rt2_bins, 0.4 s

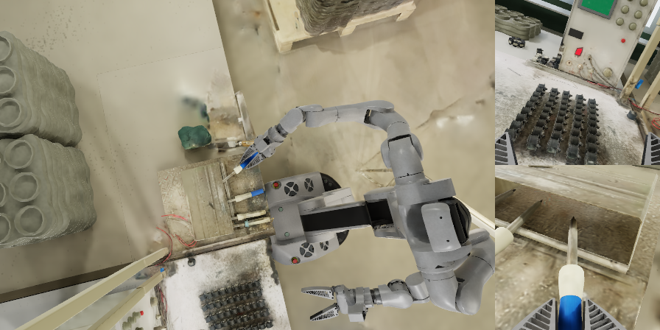R 475 -353 35, 73 36 -58, 45 -90 1, 23. L 364 253 184, 95 -1 -33, 10 -94 32, 119. Camera 523 -195 1444, -4 -11 -99, -97 23 2

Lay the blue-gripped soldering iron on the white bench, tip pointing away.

0 97 115 147 128 126 124 255 128 128 128 128 128 128 3
